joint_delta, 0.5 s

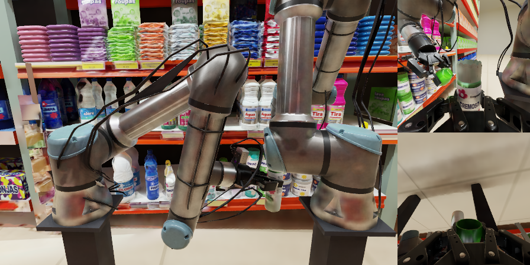R joints 78 -76 126 -96 -91 -180, 261 -271 515, -69 13 -72, -19 -98 1, 54. L joints -10 -29 132 -266 -61 172, 164 -221 513, 32 -91 -27, -94 -33 -1, 48. Camera -553 -1 866, 97 5 -25, 4 -100 -2

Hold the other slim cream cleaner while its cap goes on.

R419477446813543502460 L500500500500500500461
